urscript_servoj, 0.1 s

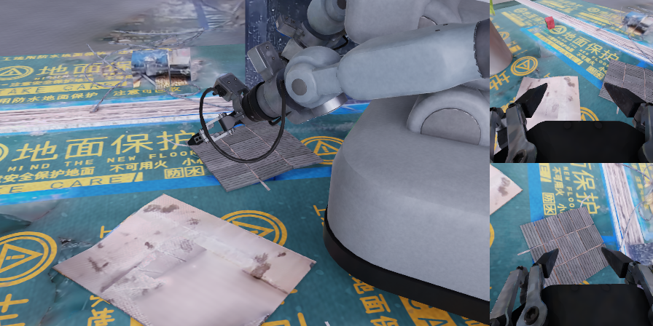R joints -56 44 -36 118 58 -41 57, 319 -134 167, 53 1 -85, 46 -84 28, 81. L joints 115 -73 -29 -124 -11 15 -1, 295 205 234, 79 -14 -59, -17 -99 1, 101. Camera -155 941 674, 38 -77 -51, -90 -44 0
servoj([-0.9733, 0.7659, -0.6273, 2.0620, 1.0121, -0.7219, 0.9929]) # right
rq_move(50) # right
servoj([2.0137, -1.2768, -0.5089, -2.1570, -0.1859, 0.2658, -0.0243]) # left
rq_move(0) # left

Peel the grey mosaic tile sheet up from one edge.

servoj([-0.7386, 0.8083, -0.9139, 2.0210, 1.2175, -0.7259, 1.1556]) # right
rq_move(67) # right
